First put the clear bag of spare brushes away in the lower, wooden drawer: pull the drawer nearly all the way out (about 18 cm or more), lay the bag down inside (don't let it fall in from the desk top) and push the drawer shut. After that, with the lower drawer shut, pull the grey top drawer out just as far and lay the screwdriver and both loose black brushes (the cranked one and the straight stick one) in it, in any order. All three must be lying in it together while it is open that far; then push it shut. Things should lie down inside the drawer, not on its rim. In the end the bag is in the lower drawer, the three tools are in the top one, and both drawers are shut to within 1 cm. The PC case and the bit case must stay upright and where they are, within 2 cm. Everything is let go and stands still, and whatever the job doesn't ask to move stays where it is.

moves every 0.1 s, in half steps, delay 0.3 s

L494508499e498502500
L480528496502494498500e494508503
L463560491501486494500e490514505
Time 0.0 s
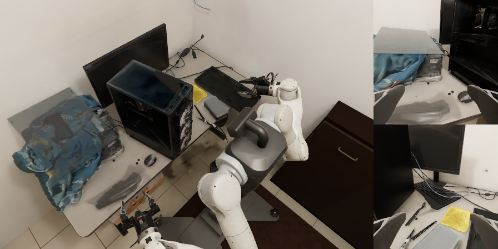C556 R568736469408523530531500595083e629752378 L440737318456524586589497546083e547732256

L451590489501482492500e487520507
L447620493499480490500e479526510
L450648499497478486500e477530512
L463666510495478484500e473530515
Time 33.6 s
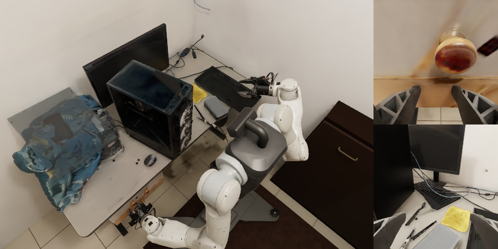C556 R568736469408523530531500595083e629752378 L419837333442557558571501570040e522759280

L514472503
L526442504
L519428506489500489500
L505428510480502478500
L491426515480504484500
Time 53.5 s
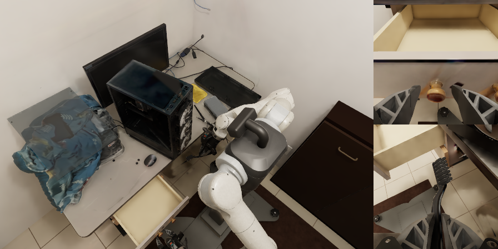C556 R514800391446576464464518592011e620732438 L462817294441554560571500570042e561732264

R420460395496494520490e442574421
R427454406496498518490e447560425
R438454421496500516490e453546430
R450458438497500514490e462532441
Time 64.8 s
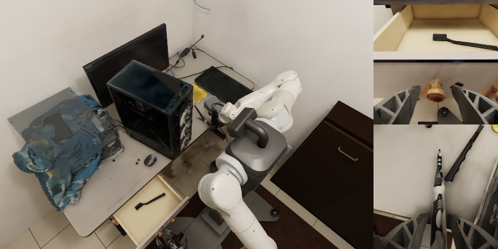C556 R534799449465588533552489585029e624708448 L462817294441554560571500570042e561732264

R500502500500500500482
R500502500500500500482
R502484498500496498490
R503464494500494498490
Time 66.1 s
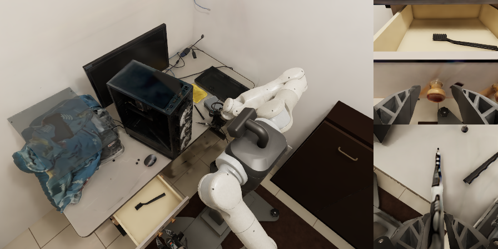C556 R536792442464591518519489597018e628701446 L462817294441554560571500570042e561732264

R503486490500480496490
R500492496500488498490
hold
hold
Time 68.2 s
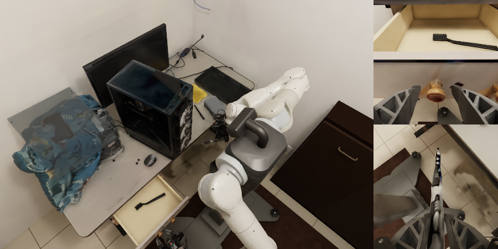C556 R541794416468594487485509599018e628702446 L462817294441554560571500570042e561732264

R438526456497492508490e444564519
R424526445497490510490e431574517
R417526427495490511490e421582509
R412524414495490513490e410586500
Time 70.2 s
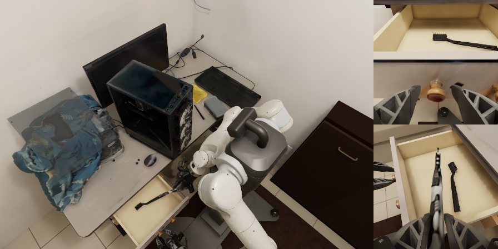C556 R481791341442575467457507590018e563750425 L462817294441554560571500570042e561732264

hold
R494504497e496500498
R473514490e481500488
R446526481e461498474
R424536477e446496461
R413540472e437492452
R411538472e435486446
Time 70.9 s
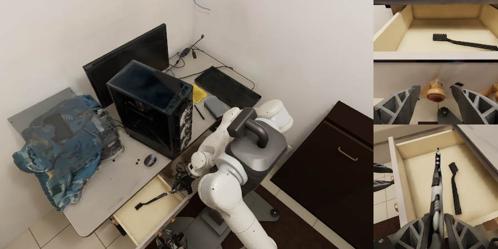C556 R477793339443575466457507590018e560750423 L462817294441554560571500570042e561732264

R413530474e439484446
R424524481e449482449
R442516485504500500490e460484460
R465510493e475488474
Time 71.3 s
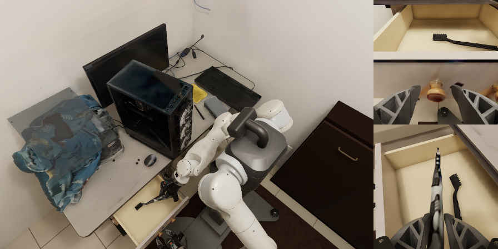C556 R458801332443575466456507590018e548748412 L462817294441554560571500570042e561732264

R486504497e491494491
R496502502
hold
hold
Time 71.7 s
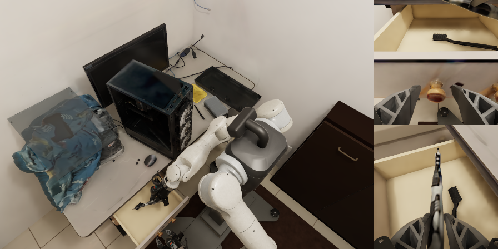C556 R450803329443575467457506590018e541746406 L462817294441554560571500570042e561732264

hold
R498510498
R500524500502500496490
R502532502503500494490
R502530500503500494490
R502530500503500494490
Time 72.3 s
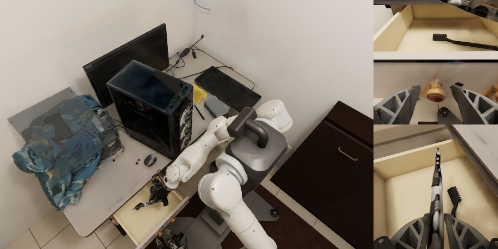C556 R450805330443576468457506590018e541746405 L462817294441554560571500570042e561732264

R502530500
R502532500502500496490
R502532500503500494490e489492489
R500530500503500494490e489492487
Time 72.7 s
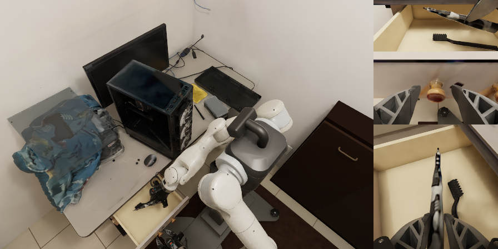C556 R450810330446578469457506590018e539745402 L462817294441554560571500570042e561732264

R498530504
R500524504502500498490
R502524500
R500526498
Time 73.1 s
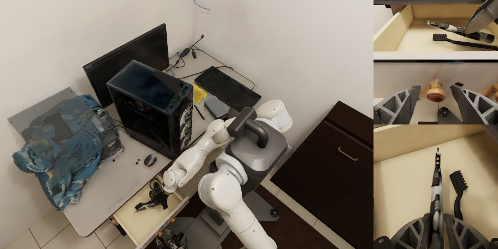C556 R450817330449581470457506590018e538745400 L462817294441554560571500570042e561732264

R502532500
R504530502
R504518500500500498514
R502506500500500498513
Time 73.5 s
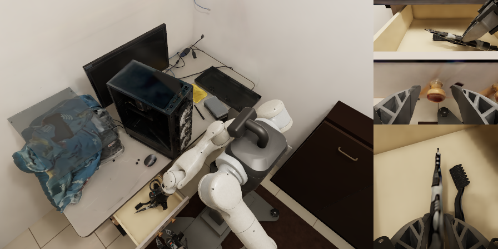C556 R450822330449581471457506590018e538745398 L462817294441554560571500570042e561732264

R500500498500500500510
hold
hold
hold
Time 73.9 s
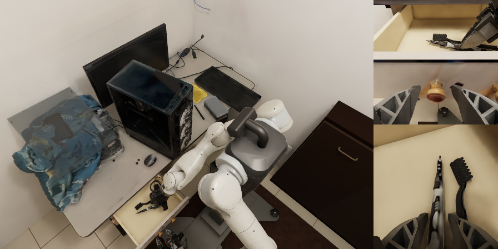C556 R450825330450581471457506590029e538745397 L462817294441554560571500570042e561732264

hold
R504474502
R508446503
R532430517492502503500
R559430531486506503500
R576438539486508501500
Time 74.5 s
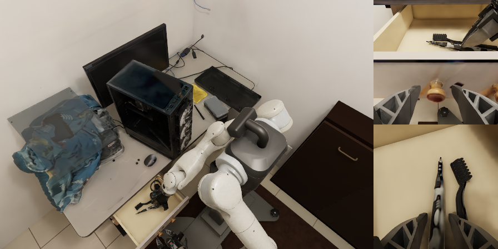C556 R451822330450582471457506590029e539746399 L462817294441554560571500570042e561732264

R579436531484506503500
R581438533486506503500
R582440535486506503500
R567446528486506503500e558492559
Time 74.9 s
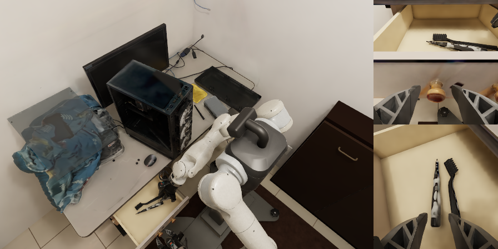C556 R463808337448579467461512591029e550749414 L462817294441554560571500570042e561732264

R555456525490506501500e545486550
R527474513
R508490503
hold
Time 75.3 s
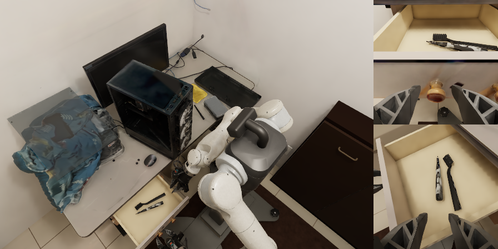C556 R478798344445575463466520592029e564750426 L462817294441554560571500570042e561732264

hold
hold
R503502508e503494510
R515510527502500500500e511482527
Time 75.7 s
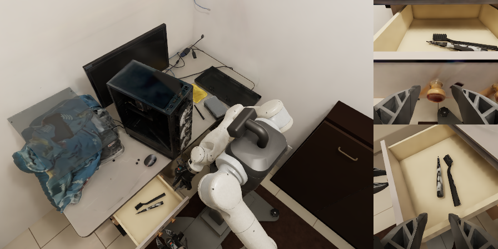C556 R480796345444574463466521592029e566749429 L462817294441554560571500570042e561732264

R533520553504502498500e521466550
R548524580506506495500e532448567
R560524601507510493500e544432578
R571518616505516491500e558416579
R578508625501522492500e571406574
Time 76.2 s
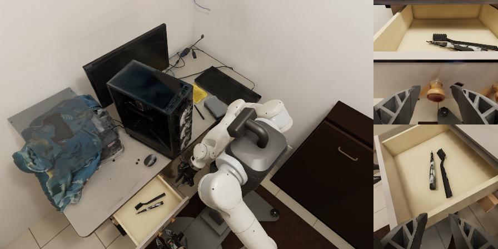C556 R485799353444575465468520593029e570744436 L462817294441554560571500570042e561732264

R578496627499528492500e584400562
R578482621495534492500e591402546
R570470608494538497500e595408527
R559462591492540499500e593420511
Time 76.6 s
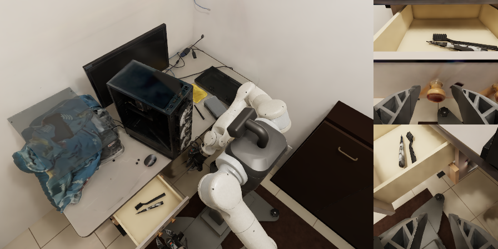C556 R500802377445579474484520597029e583727450 L462817294441554560571500570042e561732264

R549458570488538501500e588434498
R535460553488534505500e575450491
R523468536490528505500e557466489
R514478519494516503500e533482491
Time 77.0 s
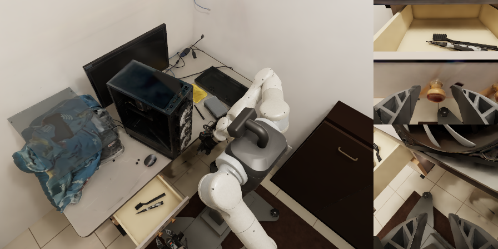C556 R514795401440579487516528595029e603709456 L462817294441554560571500570042e561732264

R505490506e514492497
hold
hold
hold
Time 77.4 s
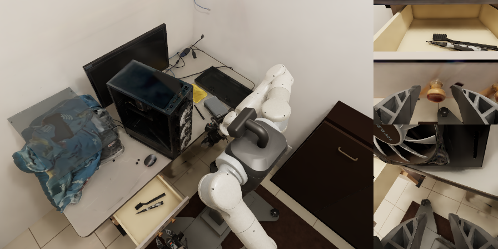C556 R518790406437577492528532591029e612703454 L462817294441554560571500570042e561732264

hold
R498504518502504498500e500500500
R493516571511518491500e496500502
R487526640520534482500e490502503
R489522680522546478500e488502503
R494508697524554478500e486502505
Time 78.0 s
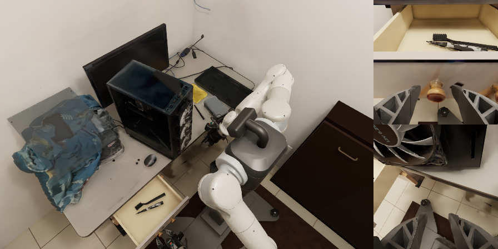C556 R517791412439579498534529589029e612703454 L462817294441554560571500570042e561732264

R504492688518554478500e484504505
R511480658512550481500e486504503
R513476621507540485500e488504503
R508484568503524492500e492502503
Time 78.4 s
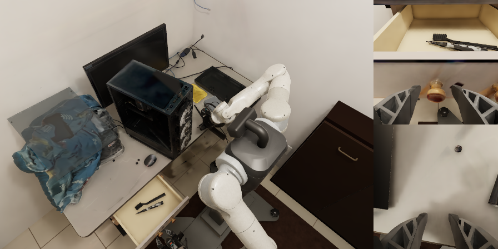C556 R517794445456586526564510576029e610703455 L462817294441554560571500570042e561732264

R503492530502510498500e496502500
R500500504
hold
hold
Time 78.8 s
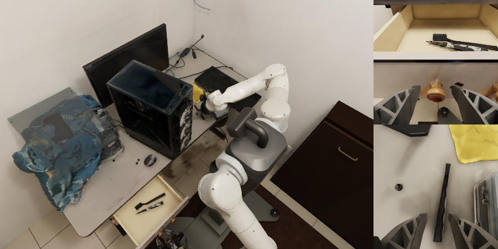C556 R520791466472588538581500558029e608704455 L462817294441554560571500570042e561732264

hold
R501508508500506498495
R499516512500514498495
R497522512502516500500
R497524512500516500500
